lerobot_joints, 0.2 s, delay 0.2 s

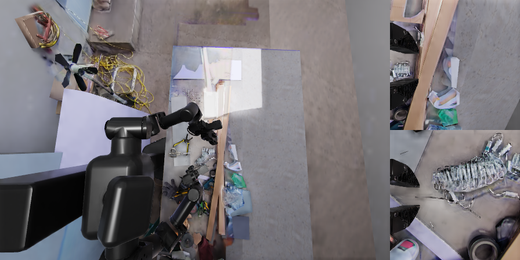R joints -17 -24 53 -101 -99 62 -76, 238 -38 44, 9 4 -100, 43 -90 0, 29. L joints 4 8 19 -126 71 88 36, 401 194 198, 55 -31 -77, 1 -93 37, 43. Camera 256 153 1107, 0 13 -99, 100 -3 0
{"right_j1.pos": -16.9, "right_j2.pos": -24.1, "right_j3.pos": 53.4, "right_j4.pos": -100.9, "right_j5.pos": -98.5, "right_j6.pos": 61.5, "right_j7.pos": -75.9, "right_grip.pos": 28, "left_j1.pos": 3.6, "left_j2.pos": 7.7, "left_j3.pos": 18.9, "left_j4.pos": -126.3, "left_j5.pos": 71.5, "left_j6.pos": 88.2, "left_j7.pos": 35.5, "left_grip.pos": 40}

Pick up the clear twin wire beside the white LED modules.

{"right_j1.pos": -15.9, "right_j2.pos": -25.1, "right_j3.pos": 53.8, "right_j4.pos": -101.9, "right_j5.pos": -93.5, "right_j6.pos": 59.8, "right_j7.pos": -71.1, "right_grip.pos": 18, "left_j1.pos": 3.7, "left_j2.pos": 7.8, "left_j3.pos": 18.9, "left_j4.pos": -126.3, "left_j5.pos": 71.5, "left_j6.pos": 88.2, "left_j7.pos": 35.6, "left_grip.pos": 40}
